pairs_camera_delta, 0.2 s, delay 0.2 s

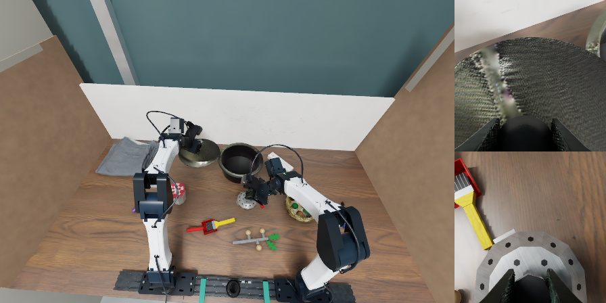R 91 196 821, -65 40 64, 21 -72 66, 21. L -153 -33 939, 36 4 93, 87 34 -35, 34. Camera 882, 2 -67 -74

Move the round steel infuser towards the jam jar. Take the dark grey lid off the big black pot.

R: position x=-40 y=-15 z=-2 rotation rx=+2.4 ry=-11.9 rz=-9.3 grip=-13 | L: position x=-50 y=-15 z=-16 rotation rx=+4.8 ry=+3.5 rz=+2.0 grip=-14
